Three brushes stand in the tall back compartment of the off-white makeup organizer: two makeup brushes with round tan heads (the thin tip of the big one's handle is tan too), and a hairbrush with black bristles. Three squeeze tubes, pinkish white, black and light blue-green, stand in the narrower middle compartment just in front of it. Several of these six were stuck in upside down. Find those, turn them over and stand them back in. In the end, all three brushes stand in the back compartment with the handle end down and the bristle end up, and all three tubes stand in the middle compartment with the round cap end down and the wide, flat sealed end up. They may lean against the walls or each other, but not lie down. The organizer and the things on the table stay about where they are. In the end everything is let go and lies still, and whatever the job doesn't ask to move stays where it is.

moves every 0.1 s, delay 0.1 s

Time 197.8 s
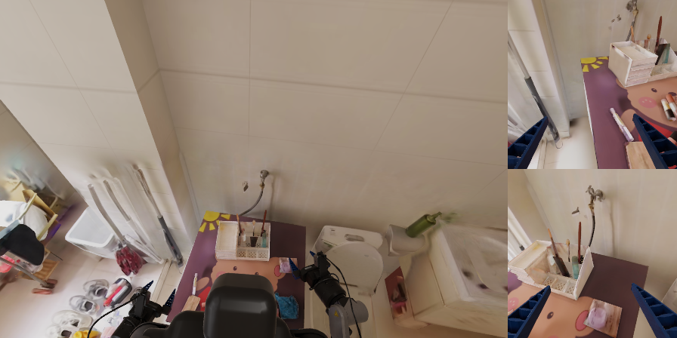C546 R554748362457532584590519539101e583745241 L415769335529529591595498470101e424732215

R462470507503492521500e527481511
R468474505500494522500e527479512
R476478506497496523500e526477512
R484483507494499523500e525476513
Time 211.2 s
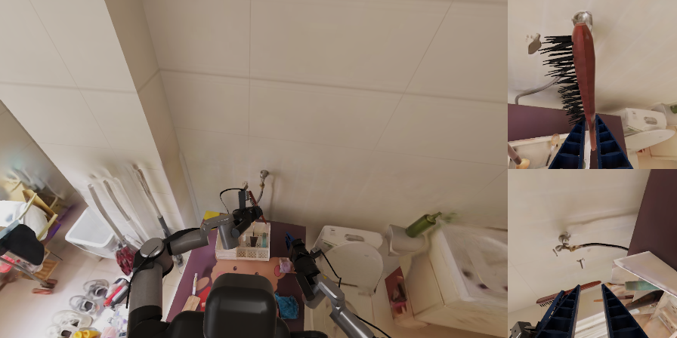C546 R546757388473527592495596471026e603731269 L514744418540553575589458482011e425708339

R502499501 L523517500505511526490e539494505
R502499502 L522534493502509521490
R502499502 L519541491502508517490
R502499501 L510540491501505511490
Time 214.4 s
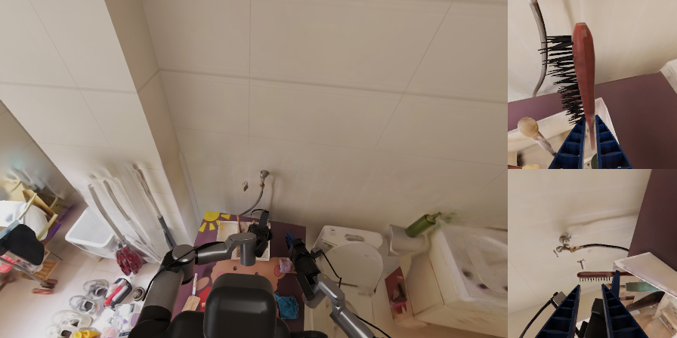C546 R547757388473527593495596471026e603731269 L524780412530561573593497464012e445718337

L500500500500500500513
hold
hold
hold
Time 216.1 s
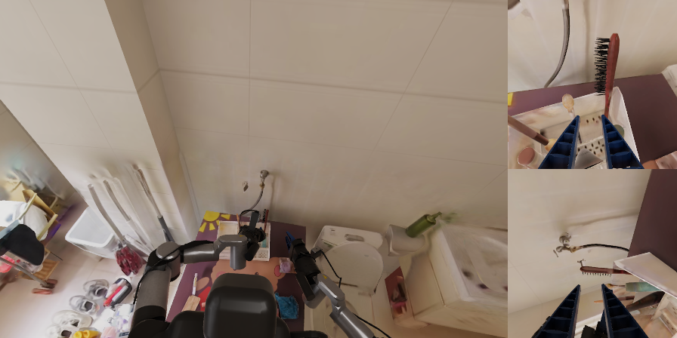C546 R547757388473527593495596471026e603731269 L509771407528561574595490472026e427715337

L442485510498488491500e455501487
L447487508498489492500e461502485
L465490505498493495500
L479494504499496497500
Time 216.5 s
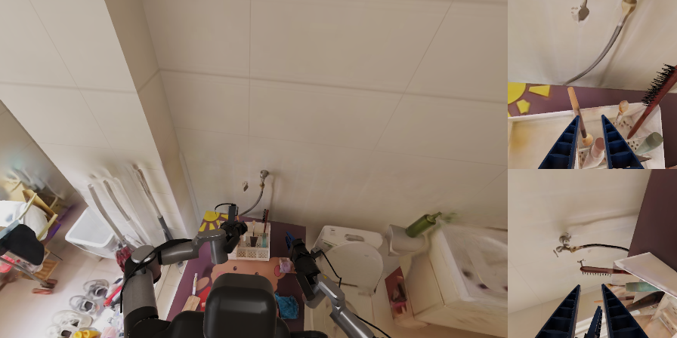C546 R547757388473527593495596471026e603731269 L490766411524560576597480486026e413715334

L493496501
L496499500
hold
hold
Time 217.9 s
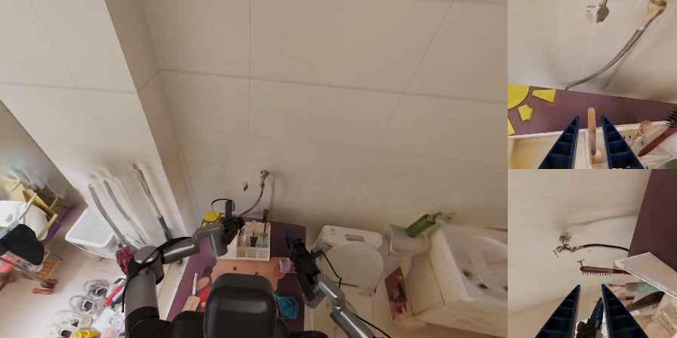C546 R547757388473527593495596471026e603731269 L488772419522561576597477491019e416717334

L502500501500500500487
L501500501500500500492
L501500500500500501492
L500500500500500501493
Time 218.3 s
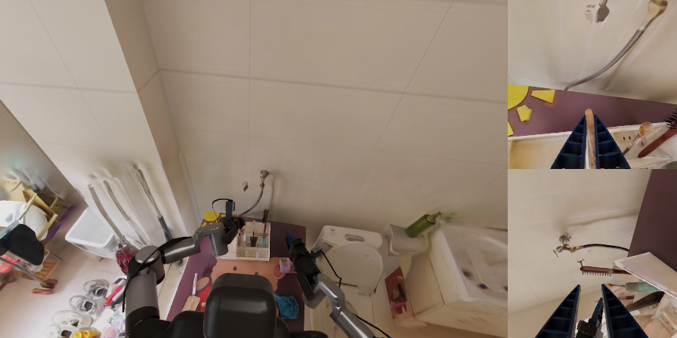C546 R547757388473527593495596471026e603731269 L489772420522562576597477491008e416717335

hold
hold
hold
R496500500500500500511 L501495501
R493499500500500500511 L502490502
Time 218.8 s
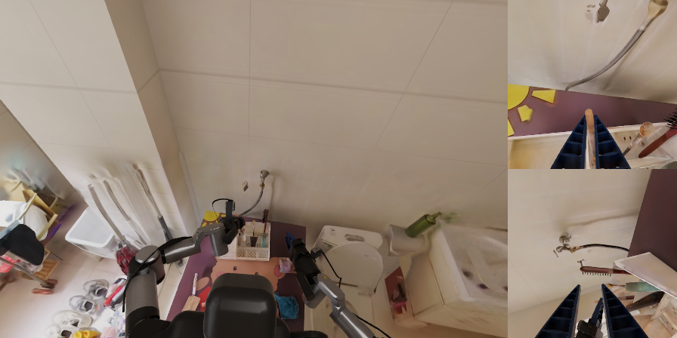C546 R547757389474527593495596471031e603731270 L489772420522562575597477491008e416715335

R483498500500498499506 L499474506500499497493
R476497500 L495460508500498495493
R471497500501498499500 L482450510501495488493
R470497500501497499500 L474449508500492481493
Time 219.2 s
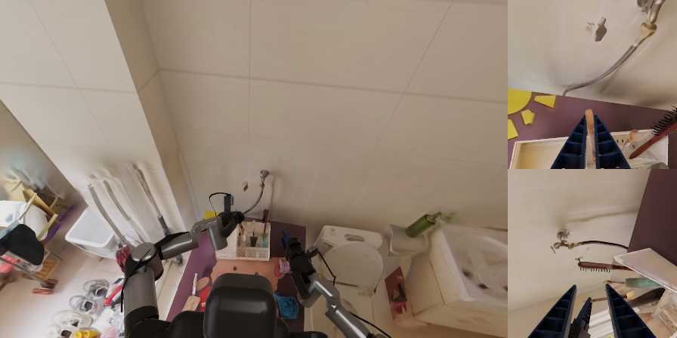C546 R540757389474527592498596471036e601734273 L487758422525560576595468494008e412711334

R470497499500497499500 L464454505499488476493
R471496499 L465458500499488474493e464502478
R470496499500497499500 L471475493499488474493e468514475
R470496500500497499500 L479489488499487473493
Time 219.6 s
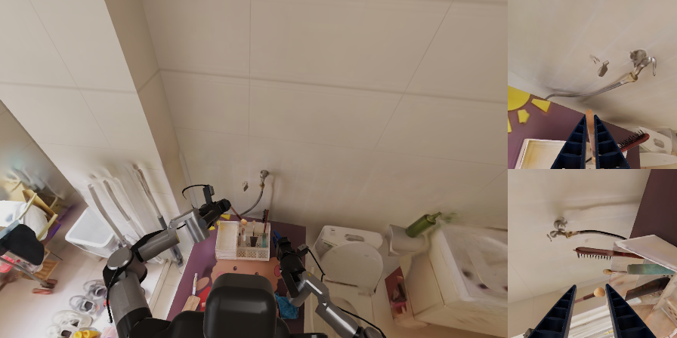C546 R529757389472529592501595470036e596738278 L473741423532552579576436511008e399711327

R470496500500498499500 L489509479498488473493
R470496499500497499500 L495518476499488473493
R470496499501497499500 L502528472498489474493
R471497500501498499500 L506529471498489474493
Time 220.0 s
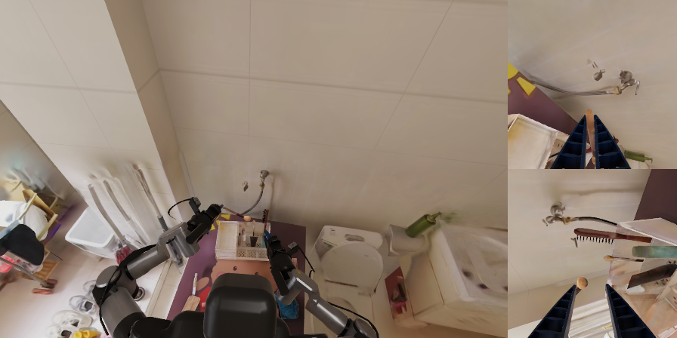C546 R519756390470529591503595470036e592741284 L471745416536542583547415523008e393723317

R473498500500498499500 L511530470498488473493
R476497500500498499500e488503516 L514531469498488472493
R484498500 L515527473498490477493
R490499500 L512522479498492482493
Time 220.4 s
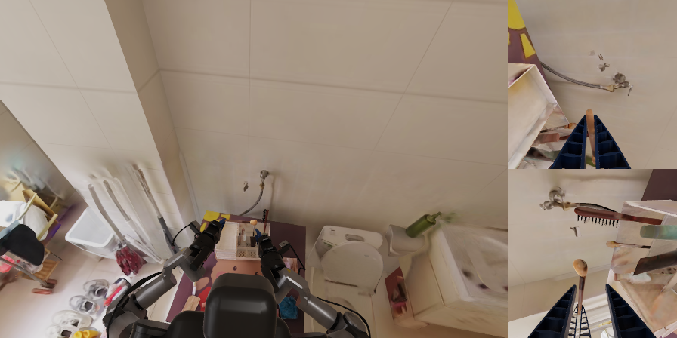C546 R510755390469530590505595470036e586744289 L475756404535531588508405530008e399745301

R496500500 L508511488499496489493
R498499499 L503506495499498496493
L500500499e506505495
hold
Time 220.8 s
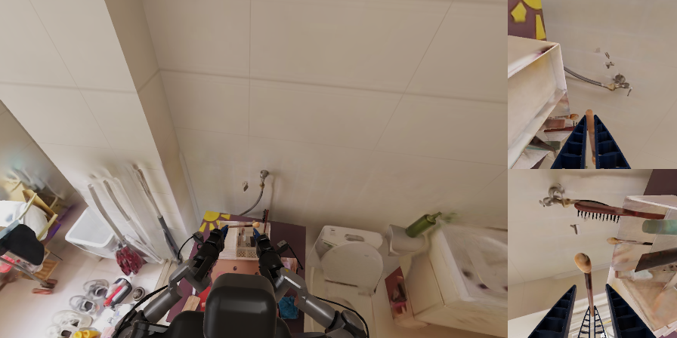C546 R509756390469530590505595470036e585744290 L478760400534528590494405532008e406754292

hold
hold
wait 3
R497501506500499499492
R494502512500499499492
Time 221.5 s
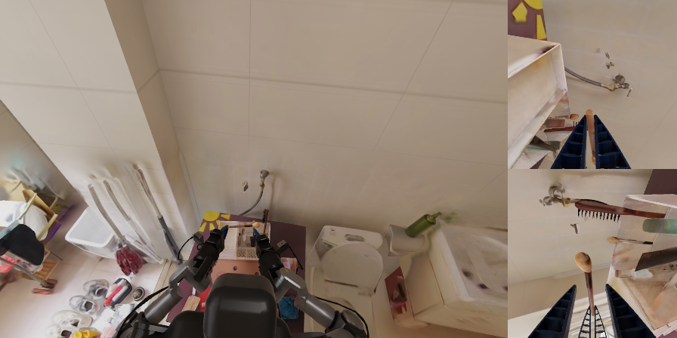C546 R508755390468530590506595470035e585744291 L477760400534528590494406532008e407754291

R491503519500498499495
R488505523
R491505521
R492505516
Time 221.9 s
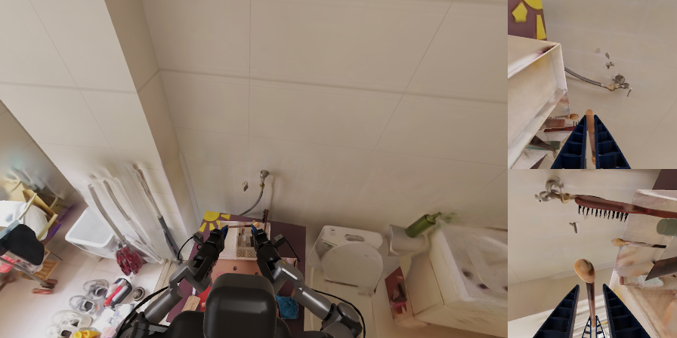C546 R505757399467530589507595470029e582743297 L478760400534528590494406532008e407754291

R495504509
R497501504
R498501502500499500471
R498501501500499500471
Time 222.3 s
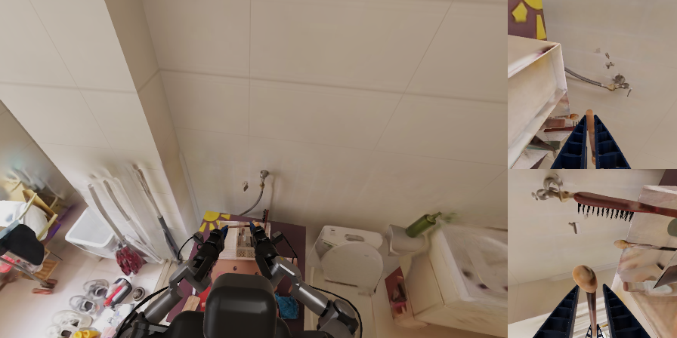C546 R504758401466530589507595471016e580743299 L478760400534528590494406532008e407754291

R500502501500500500485
R500501501500500500490
R500501501500500500490
R500501500500500500490
L500501500500500500518
L500501500500500500518
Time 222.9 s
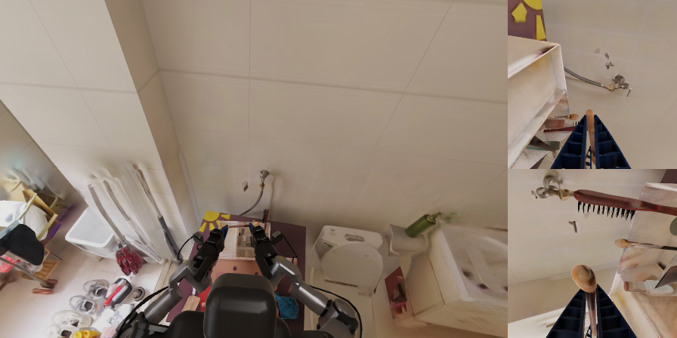C546 R503758402466530589507595471011e580743299 L477760400534528590494405532011e407755291

L500501500500500500514
hold
hold
hold
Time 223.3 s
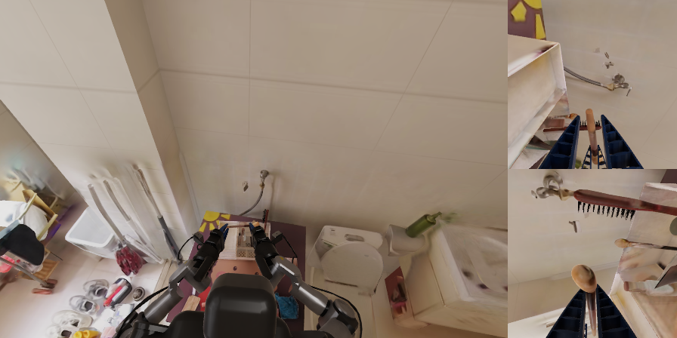C546 R503758401466530589507595471011e580743299 L478760400534528590494405532025e406754290

hold
L498498494
L496496488
R501499501500500499490 L483495483
R502498502500499497490 L471494480
R505491508500496490490 L465496487
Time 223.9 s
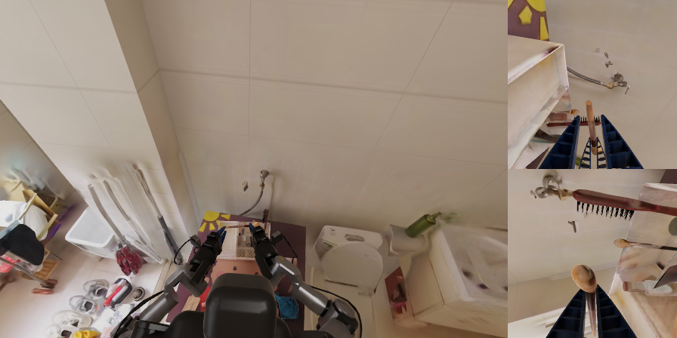C546 R504758402466531589509595470011e581741301 L472758393534528590493406532025e401753286

R507484514501494484490 L465498495
R508473521504492478490 L476499500
R507471523504490474490 L489499500
R504470524504489472490 L498499500
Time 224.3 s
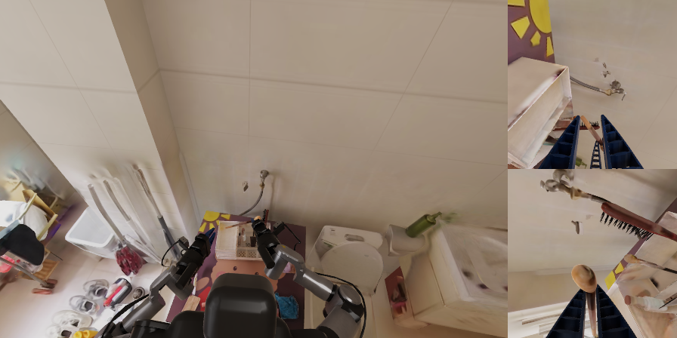C546 R506753407466540585535589472011e584730309 L463758393534528590494406532025e393748281

R502471523504489472490
R498473522504489473490
R496475521503490473490
R492479519503490473490
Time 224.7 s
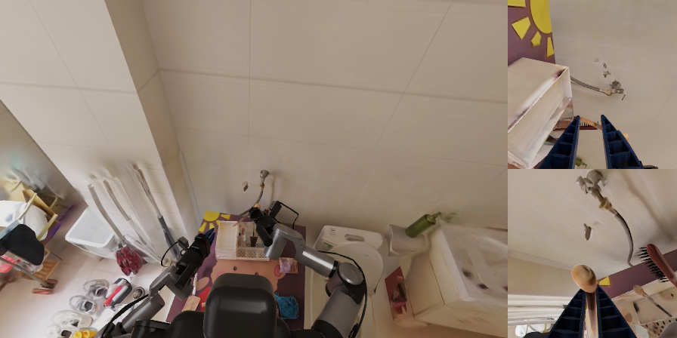C546 R507744416472553580576564484011e581709323 L462758392534528590494406532025e393748281

R488481517504489473490
R487487515503489473490
R485490514503490473490
R480502508503490473490
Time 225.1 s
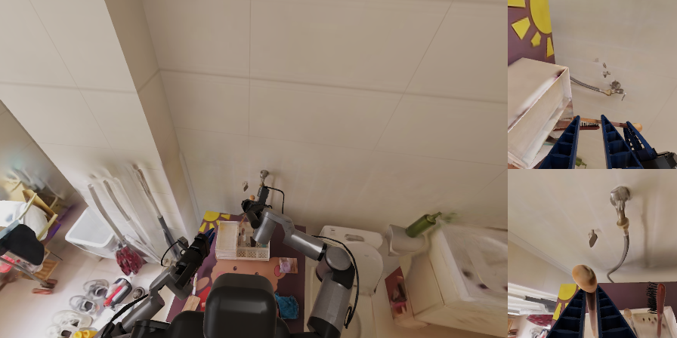C546 R503740421481560578594533498011e570699330 L462758393534528590494406532025e393748281

R475513503502489473490
R475530496502491477490
R477539492502493481490
R486542490500495488490
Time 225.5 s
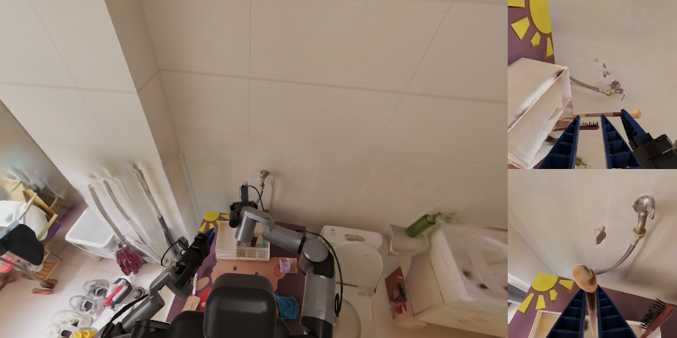C546 R493750422493563577599494513011e555697334 L462758393534528590494406532025e393748281

R494536492500498495490
R500522496
R500512497
R501503500
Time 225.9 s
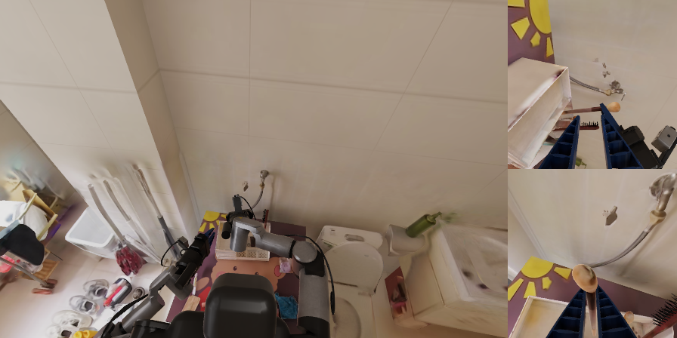C546 R491759420494563577598490515011e550702335 L462758393534528590494406532025e393748281

R501502500
hold
hold
R501507499
R501514498
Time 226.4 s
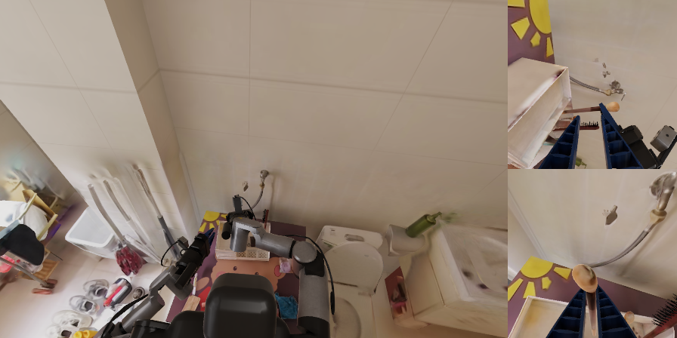C546 R491760420494563577598490515011e550703334 L462758393534528590494406532025e393748281

R501524495
R501529494
R501528494
R501524495
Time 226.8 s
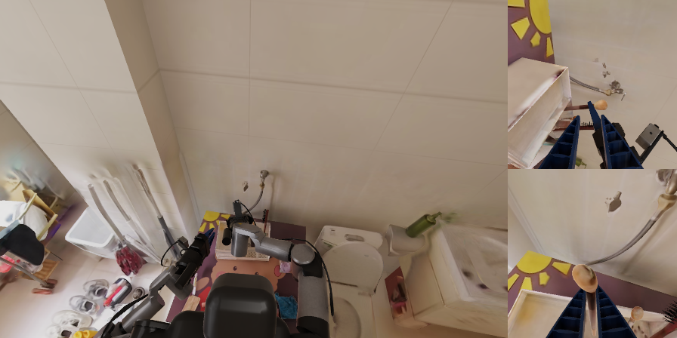C546 R491768419494563578598490515011e550707334 L462758393534528590494406532025e393748281

R501517496
R501514496
R501508498
R500504499
